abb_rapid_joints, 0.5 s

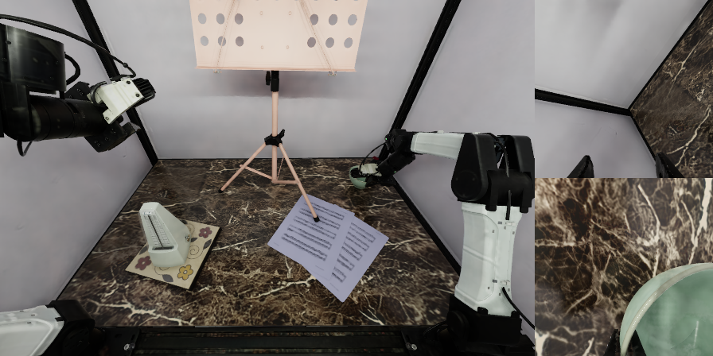R joints -3 128 104 -50 -16 -96, 497 -394 52, 27 26 -93, 96 0 28, 7. L joints -30 66 88 -48 -28 45, 318 305 406, 91 0 -40, -34 -52 -78, 44. Camera -86 1 580, 76 1 -65, 0 -100 -1
T_ROB_R: MoveAbsJ [-2.7,128.0,104.0,-50.2,-16.3,-95.6], vmax, fine, tool0;
T_ROB_R: g_MoveTo 6.7;
T_ROB_L: MoveAbsJ [-30.4,66.4,87.6,-48.1,-28.3,44.9], vmax, fine, tool0;
T_ROB_L: g_MoveTo 44.2;

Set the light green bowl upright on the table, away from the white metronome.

T_ROB_R: MoveAbsJ [-2.8,128.5,104.7,-50.1,-16.5,-95.6], vmax, fine, tool0;
T_ROB_R: g_MoveTo 0.0;
T_ROB_L: g_MoveTo 44.8;
